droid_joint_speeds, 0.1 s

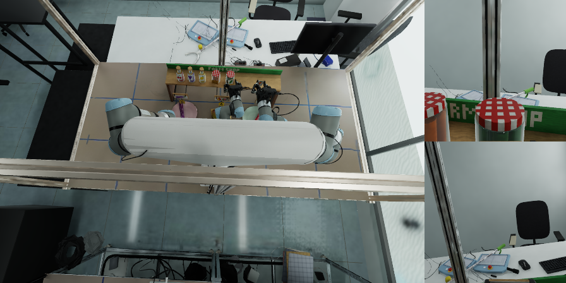R joints 21 -80 139 -74 30 66, 495 -256 477, 98 2 -20, -1 -99 -15, 43. L joints -21 -154 -70 -100 -28 -80, 622 -79 298, 97 15 -21, 16 -99 0, 62. Camera -233 23 1540, 29 2 -96, 4 -100 -1

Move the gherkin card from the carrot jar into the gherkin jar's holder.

[0.00, 0.00, 0.00, 0.00, 0.00, 0.00, 0.66, 0.02, 0.02, -0.13, 0.12, 0.01, -0.03, 0.00]
